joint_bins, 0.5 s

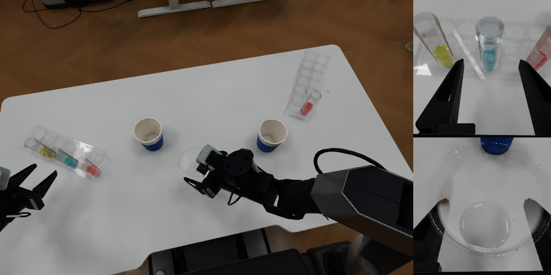R joints 50 109 -40 -41 -2 -1, 296 -1 92, 58 64 -51, 74 -67 0, 73. L joints 27 98 -29 -33 -50 30, 350 368 118, 79 -44 -42, -49 -87 -1, 52. Camera 91 16 702, 42 -9 -90, -20 -98 0

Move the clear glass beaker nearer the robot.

128 134 135 114 128 128 84 112 147 133 93 142 114 143
